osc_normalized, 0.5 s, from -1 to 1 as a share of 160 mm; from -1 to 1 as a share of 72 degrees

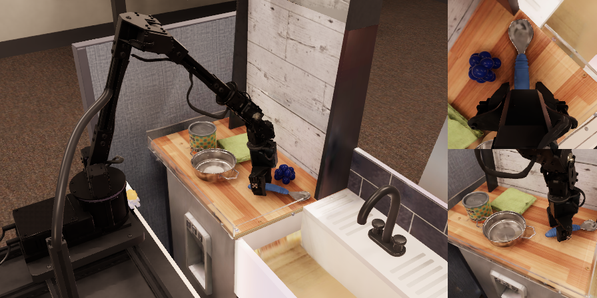R 319 -55 20, 12 -10 -99, -74 -67 -2, 38. Camera -156 -729 630, 42 73 -54, 87 -50 0

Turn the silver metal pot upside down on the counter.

[-0.029, 0.027, 0.079, 0.210, 0.119, -0.116, -1.00]
